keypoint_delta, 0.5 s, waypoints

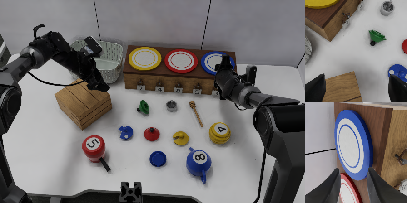R 229 750 704, 0 53 85, 0 85 -53, 30. L -167 725 643, 49 85 18, 47 -9 -88, 71. Camera 891, 0 79 61, 100 0 0

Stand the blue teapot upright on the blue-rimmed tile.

R500500500500496502500504498 L647547419473473379589485455
